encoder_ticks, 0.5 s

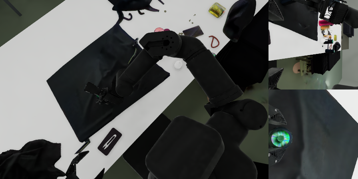R joints 83 -164 -53 -98 -135 3 -44, 485 38 105, 45 20 -87, 41 -91 0, 50. L joints 2 109 -52 -114 50 -47 -42, 221 240 253, 3 -91 -41, -100 -3 0, 100. Camera 195 31 994, 18 -18 -97, -71 -71 0
2995,185,1441,929,511,2086,1552,50,2074,3290,1456,753,2617,1514,1573,100

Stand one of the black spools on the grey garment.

3001,184,1438,930,514,2077,1544,70,2074,3290,1456,753,2617,1514,1573,100
